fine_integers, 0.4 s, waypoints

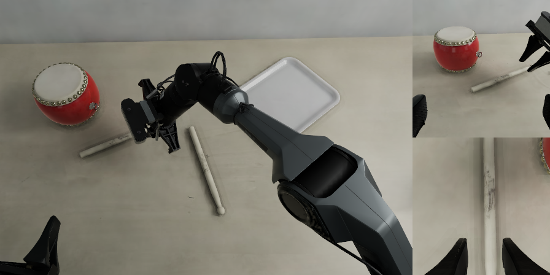R 411 145 56, 6 56 -83, 85 40 34, 32. L 174 287 177, 96 -8 -28, -7 -100 3, 100. Camera 81 7 620, 47 0 -88, 0 -100 0
41056,14451,5610,-13901,-24294,-7876,3172,17389,28744,17709,24595,-638,18447,10000

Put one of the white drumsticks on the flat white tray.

42210,15183,3848,-13950,-24317,-7875,3158,17389,28743,17710,24595,-638,18447,10000
